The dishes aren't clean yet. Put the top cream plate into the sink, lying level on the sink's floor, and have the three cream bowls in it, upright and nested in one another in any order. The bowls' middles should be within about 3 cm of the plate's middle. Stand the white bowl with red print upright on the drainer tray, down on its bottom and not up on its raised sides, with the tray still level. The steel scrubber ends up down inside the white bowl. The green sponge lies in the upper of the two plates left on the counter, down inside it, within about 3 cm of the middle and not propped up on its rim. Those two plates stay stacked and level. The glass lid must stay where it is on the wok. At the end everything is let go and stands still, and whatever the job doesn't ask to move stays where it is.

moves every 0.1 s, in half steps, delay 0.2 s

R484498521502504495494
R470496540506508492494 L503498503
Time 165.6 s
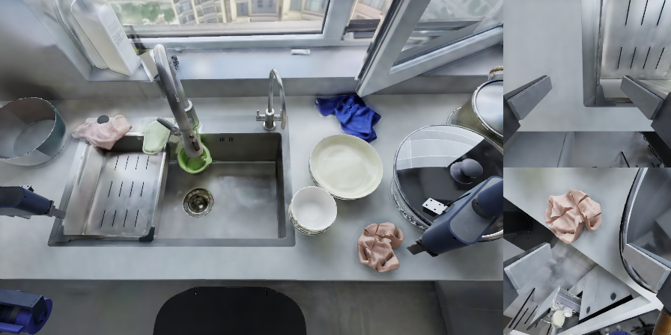C564 R590654278497600491580507560090e635639250 L349679301500600502600500499090e343667244

R451492564509510488488e465472568 L503498503
R439492579511512483490e455462582 L503500503
R432488590512512481485
R427488594512514481488
R425490595512514481485
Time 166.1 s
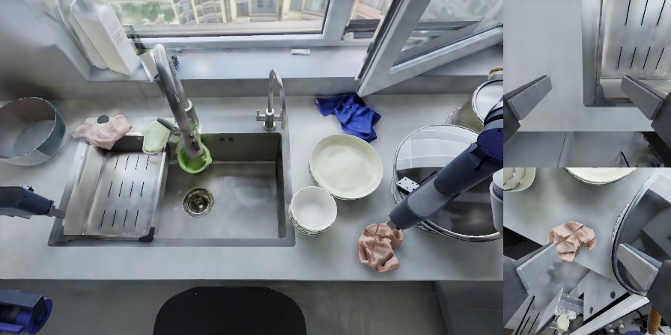C564 R581653290507600496584497554076e627635262 L349679301500600502600500499090e343667244

R425490593512514481488
R418500585514516480485
R412510576514516480488
R406526557513516478488
R399538545515516478491
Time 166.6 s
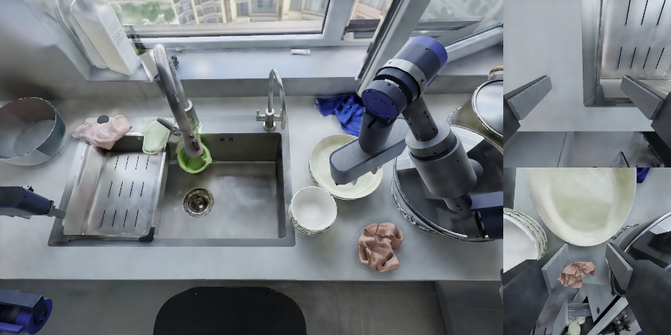C564 R559651316527596505588473538045e601627282 L349679301500600502600500499090e343667244

R409544526512514481492
R421544511509512484494e395524491
R443538506506508487500e416530483
R456530501506506492500
R478516499503504497500
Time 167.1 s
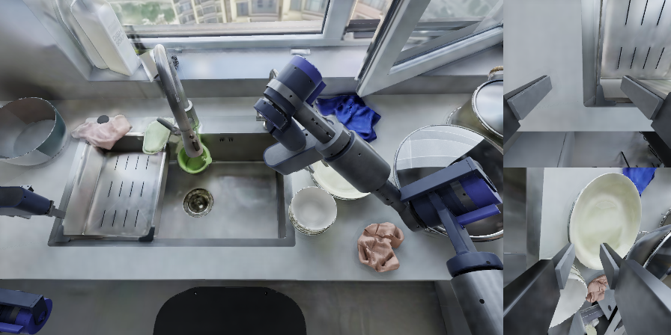C564 R539659325544589510587455523031e575626287 L349679301500600502600500499090e343667244

R495506498
hold
hold
R506520504502500499491
R512536509502500499491
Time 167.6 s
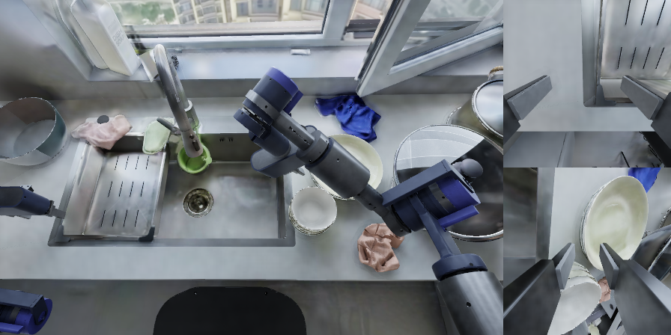C564 R533663325547588511585452520030e568628285 L349679301500600502600500499090e343667244

R515538507500500500492
R517534505500500500494e505532479
R513526502500500500494e498532477
R508520499500500500495
R507516502500500500494
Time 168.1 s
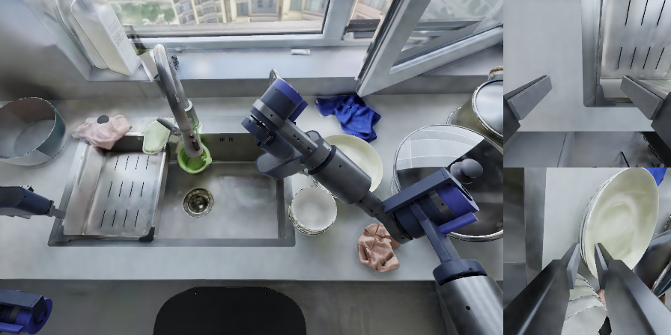C564 R536671327548587511585451520016e570633282 L349679301500600502600500499090e343667244

R507514502
R504508501500500500490
R502502499500500500491e493510492
R502500499500502500495e493510492
R501502497500502500495
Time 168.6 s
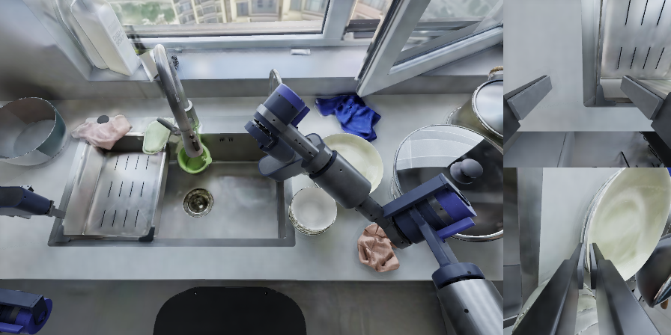C564 R537674327547587512585451520005e571636281 L349679301500600502600500499090e343667244

R500502500500500500495
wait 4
R499474498
R500446500
R484436502500492500495
R465438502500486500495
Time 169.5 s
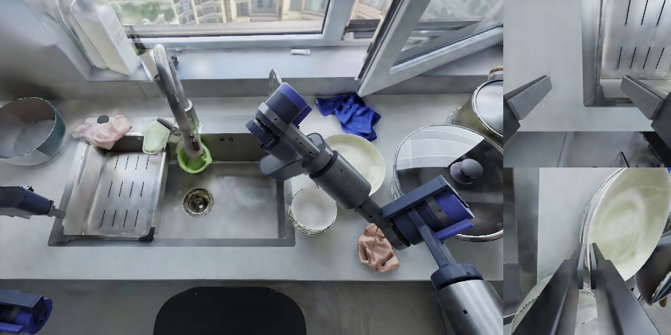C564 R538671327548587511585451520005e569636280 L349679301500600502600500499090e343667244

R425460503500472500495e439486501
R393480502500458500495e422496490
R374492498500452500495
R372494499502450499495
R372504499502450499495
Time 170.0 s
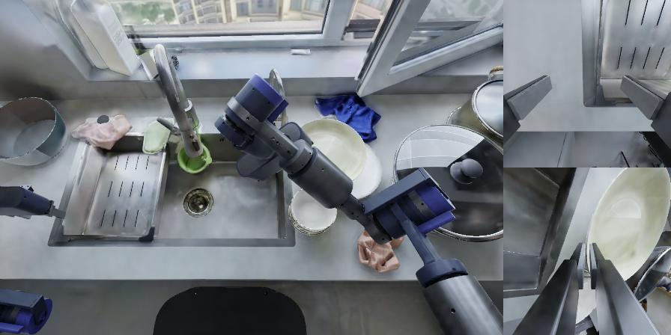C564 R520660327543587522578451540005e557631282 L349679301500600502600500499090e343667244

R373516496499452498495e423508468
R390542490499464498495e428526453
R405566485500478500495
R429586481500488500495
R446598479500494500495
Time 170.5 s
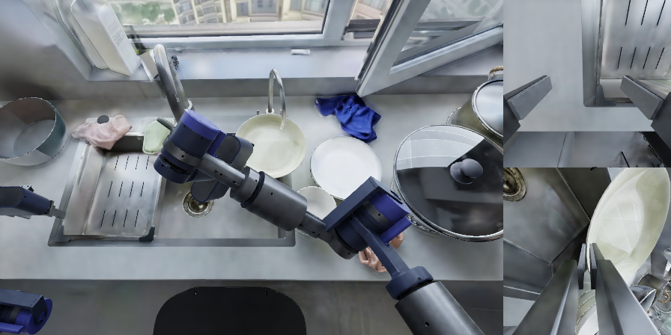C564 R488666326532587538556451566005e539632275 L349679301500600502600500499090e343667244

R455604480
R457604479e466536446
R466606482e472536446
R473610484
R488608490498498501495
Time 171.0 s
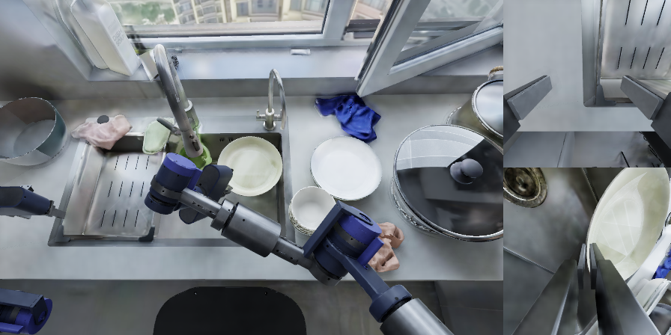C564 R475692322531587539554450568005e532640264 L349679301500600502600500499090e343667244

R496602495
R499578498
R499556498498500501495
R500528500
R500508500
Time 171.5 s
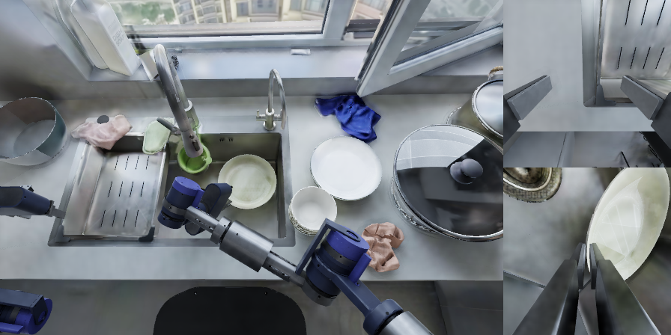C564 R473717320530588538554452569005e529646256 L349679301500600502600500499090e343667244

hold
hold
hold
R500520500494498502495
R502540499491498505495
R502538499495498504495
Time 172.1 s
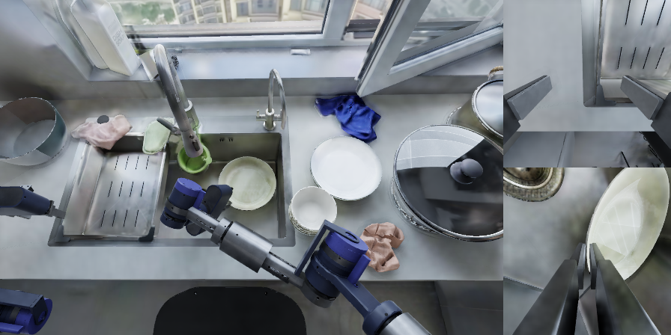C564 R472720320529588537555453569005e529647255 L349679301500600502600500499090e343667244

R502528499
R500526500
R500526500
R500514500499500498519
R499506498498500501519
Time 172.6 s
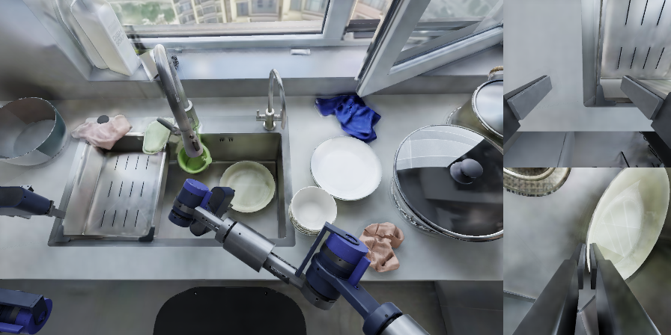C564 R473728320527590535555456571005e529648254 L349679301500600502600500499090e343667244

R500500500500500500509
hold
hold
hold
hold
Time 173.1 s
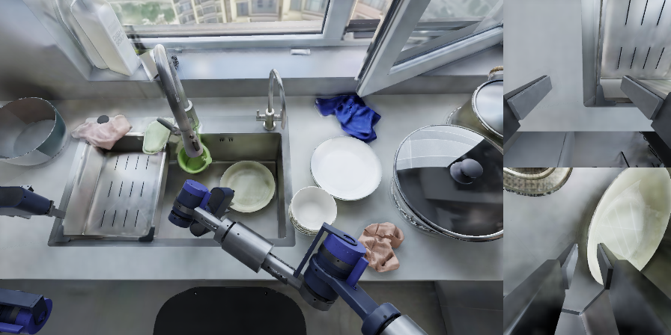C564 R472729320527590535555456571024e528647254 L349679301500600502600500499090e344667244

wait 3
R497478497 L522496515506492492500
R495456493 L547492532513482483500
R499432496 L573490548518474474489
R504416501 L587488560523468469489
R507394502 L595486564524466466489
R510376503 L597486563524466466492
R513370502 L591492559526466465490
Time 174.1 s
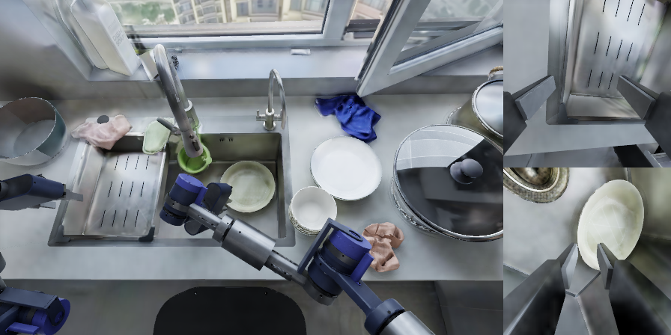C564 R472716319527590535554456571024e530647256 L363678311516597516597482516080e355668244

R517372500 L583496553525466463492
R522372496 L572504547523466464493
R526372495 L566508542524466466495e536522404
R542378493499502503500 L559514534524466466494e522520388
R556384491 L551518531522468467495
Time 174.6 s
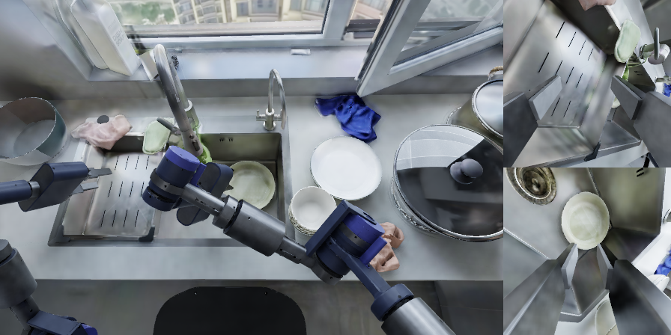C564 R477680318528590535554456571024e533639266 L387676329536579550573443538063e377672228

R585410489498504507500e544500522 L549522529522466467495
R606434488499506509500e562520514 L546522528524464466500e542494381
R622468486497510510500 L542526523523466464495e491498384
R626484485495510510500 L540530522524468466500
R631494485495508510505 L535530520522468471500
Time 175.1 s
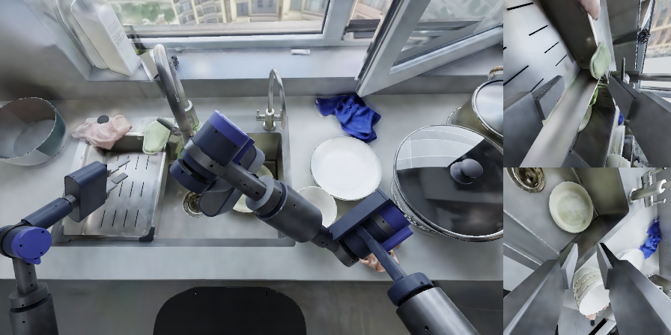C564 R497655315524592533559460570024e544637273 L400679338536551578536415539055e386674199

R631494485498508511505 L531526516520472472500e479496448
R633494485498510511500 L517514507510486486500e472502476
R633496485495510510500 L504506499
R631496485495510510500
R630494483495510510500
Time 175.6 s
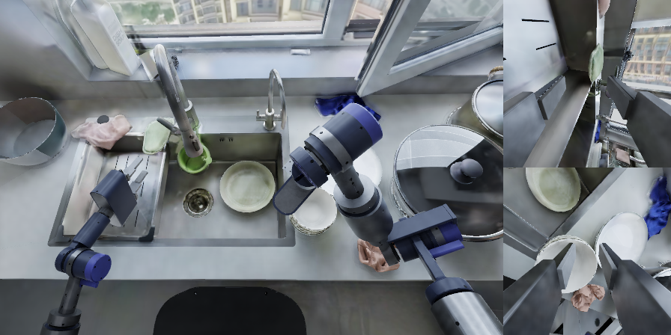C564 R528653311517594528567468567029e567644273 L408685342527532591508405531053e382673183

R632494483496508512505 Le459508504
R633494485498508511505e623500471 Le449510506
R620494485497510510500e621492470
R610494486496508508500
R581496490498506505500 Le456508507
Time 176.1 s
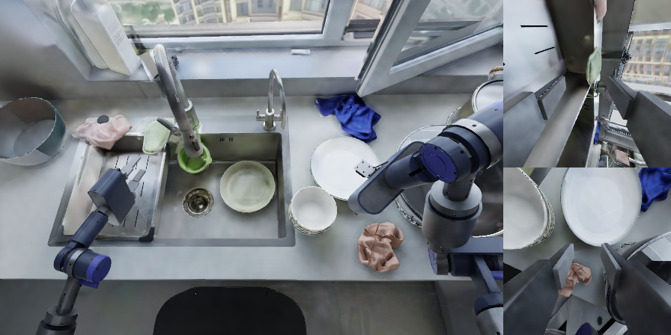C564 R565651306508597523576479562033e597648266 L407684343526532591509405530053e376674185

R559498492498504505500 Le446508509
R528500496e541490485
R510500499e526490495
hold
hold
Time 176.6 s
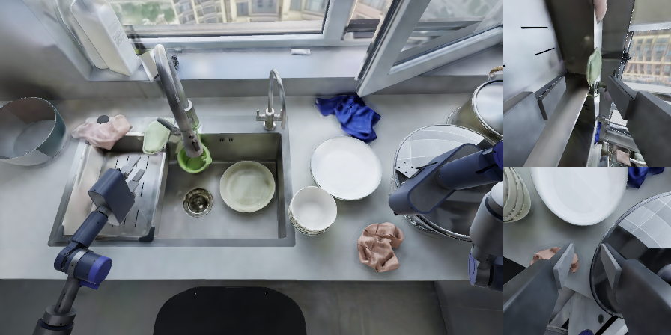C564 R581650304504598521579484559033e614646260 L406684343526532591508405530053e371675185

hold
hold
hold
hold
hold
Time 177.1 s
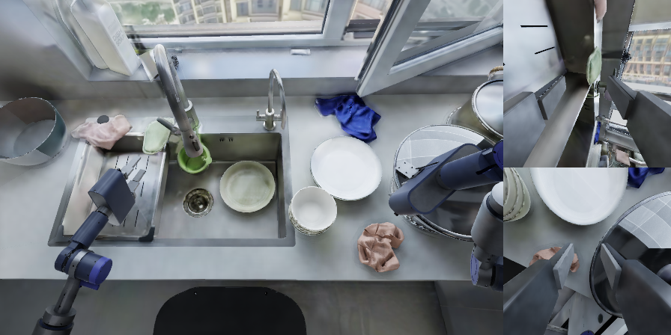C564 R581650304504598521579484559033e614646260 L407684343526532591508405531053e370675186

hold
L507506521
L513512542503500501500
L513512548503500501494
L512512545500500500494e488506549
L513510542500500500495e481506547
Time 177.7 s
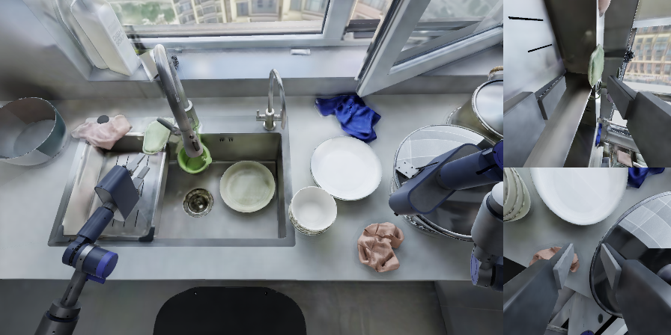C564 R581650304504598521579484559033e614646260 L409687347526532591509405530051e371676190

L510510541
L506504523503500501472
L501498508502500499472
L501500502500500500489
hold
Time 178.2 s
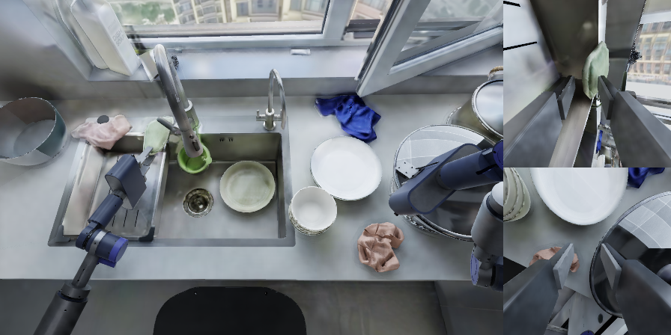C564 R581650304504598521579484559033e614646260 L412689356526531591509405530029e370677199

hold
hold
hold
L499488496500500500481
L497474492500500500481
L497472491500500500490e465502504
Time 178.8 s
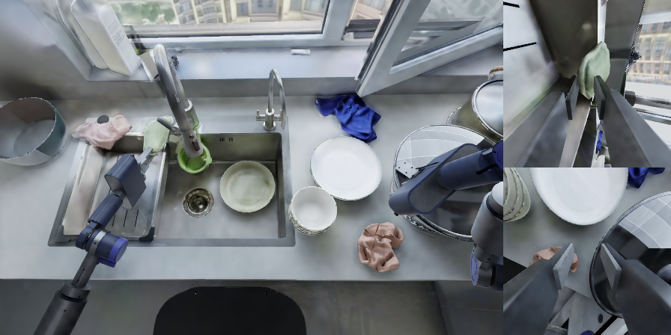C564 R581650304504598521579484559033e614646260 L411688356526530592509405529015e369677199

L496474489500500500491e460502506
L494474489501500502492
L497474491500500500493
L499486496
Le487500507
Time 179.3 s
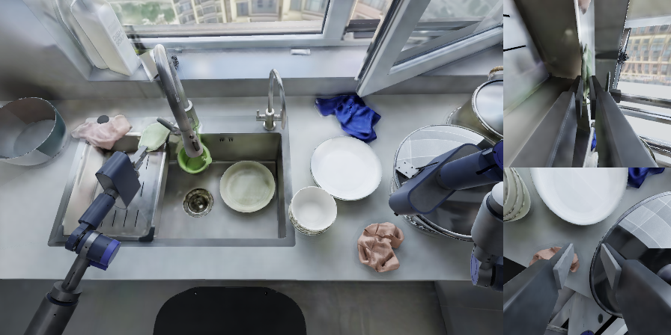C564 R581650304504598521579484559033e614646260 L410680354526530592508405529007e364677200

Le489500506
hold
hold
hold
L503482478498502501494
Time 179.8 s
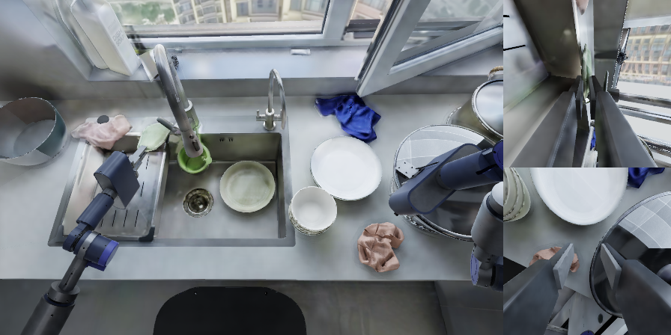C564 R581650304504598521579484559033e614646260 L410680354526530592508405529007e363677200

L508464457499506503494
L542478432497520503494
L573498412495532504494
L587508405494536506494
L589508404494536506494
L599500414494538506494
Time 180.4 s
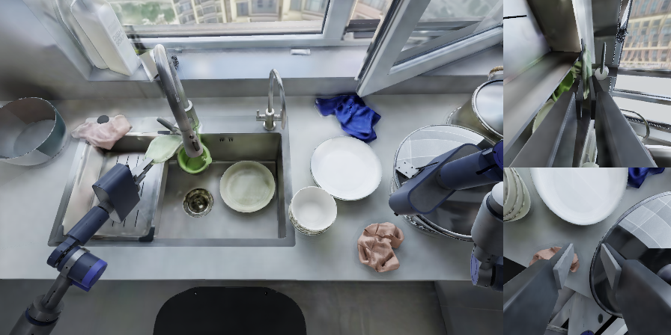C564 R581650304504598521579484559033e614646260 L421675338540533585516406529007e352676198

L607494424494538506494e460494555
L615480446496536506494
L621474463496536506494
L622462486496532506494
L622456503496528506494e571488615
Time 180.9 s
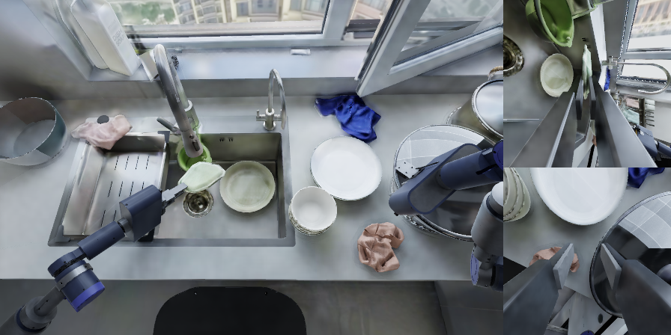C564 R581650304504598521579484559033e614646260 L449674318564541565531409527007e343674209

L624450513498526505494e586480611
L625446517497526503494
L624446520497526503494
L624446520497524503494
L623448518497524503494e592440592
